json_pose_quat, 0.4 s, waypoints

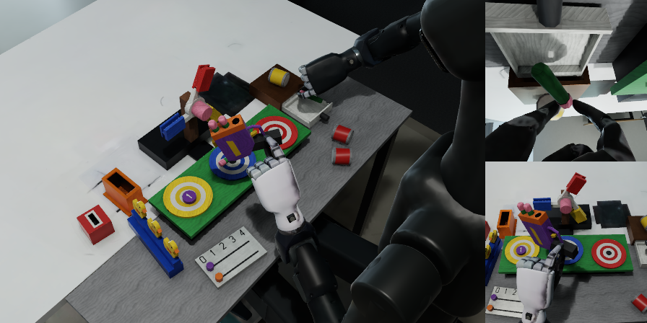R 521 -247 73, 71 15 -68, -12 99 8, 14, tips 12 101 167, 13 135 184, -2 93 119, -22 96 123, -41 100 123. L 381 44 222, 78 -62 7, 1 11 99, 28, tips 31 107 165, 32 157 173, 30 105 106, 50 108 102, 68 113 99. Camera -67 579 1036, 43 -45 -78, -72 -70 0
{"right": {"position": [0.521, -0.247, 0.073], "rotation": [0.392, -0.040, 0.917, 0.063], "gripper": 0.014, "thumb": [0.012, 0.101, 0.167], "index": [0.013, 0.135, 0.184], "middle": [-0.002, 0.093, 0.119], "ring": [-0.022, 0.096, 0.123], "little": [-0.041, 0.100, 0.123]}, "left": {"position": [0.381, 0.044, 0.222], "rotation": [0.672, 0.602, 0.324, 0.285], "gripper": 0.028, "thumb": [0.031, 0.107, 0.165], "index": [0.032, 0.157, 0.173], "middle": [0.030, 0.105, 0.106], "ring": [0.050, 0.108, 0.102], "little": [0.068, 0.113, 0.099]}}

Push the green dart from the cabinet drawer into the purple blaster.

{"right": {"position": [0.511, -0.194, 0.142], "rotation": [0.456, -0.081, 0.875, 0.139], "gripper": 0.000}, "left": {"rotation": [0.672, 0.602, 0.325, 0.286], "gripper": 0.004, "thumb": [0.031, 0.106, 0.165]}}
